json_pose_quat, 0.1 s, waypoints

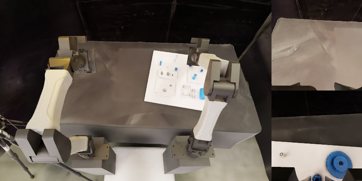R 506 -328 30, 70 -11 -70, -15 -99 0, 29. L 333 248 212, 72 0 -69, 0 -100 0, 73. Camera -145 14 821, 51 0 -86, -1 -100 -1
{"right": {"position": [0.506, -0.328, 0.030], "rotation": [0.031, 0.920, -0.069, 0.384], "gripper": 0.029}, "left": {"position": [0.333, 0.248, 0.212], "rotation": [0.000, 0.920, 0.002, 0.392], "gripper": 0.073}}

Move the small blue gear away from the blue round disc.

{"right": {"position": [0.507, -0.327, 0.033], "rotation": [0.026, 0.921, -0.069, 0.383], "gripper": 0.000}}
